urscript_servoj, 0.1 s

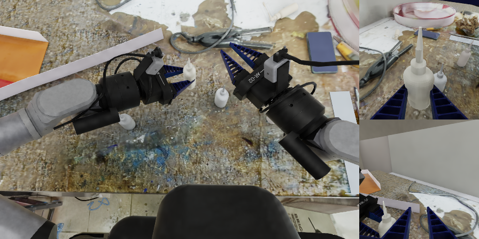R joints -48 -87 36 -142 2 27 2, 448 -69 258, 76 65 4, 65 -76 1, 27. L joints -97 86 -93 -119 2 -9 -5, 436 23 156, 41 -86 -31, -90 -44 4, 33. Camera 150 4 725, 27 7 -96, 2 -100 -7
servoj([-0.8417, -1.5261, 0.6313, -2.4751, 0.0273, 0.4769, 0.0308]) # right
rq_move(189) # right
servoj([-1.6956, 1.4970, -1.6175, -2.0698, 0.0361, -0.1540, -0.0912]) # left
rq_move(173) # left

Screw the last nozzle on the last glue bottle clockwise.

rq_move(186) # right
servoj([-1.5870, 1.4572, -1.5574, -1.8785, 0.0227, -0.4443, 0.0073]) # left
rq_move(255) # left
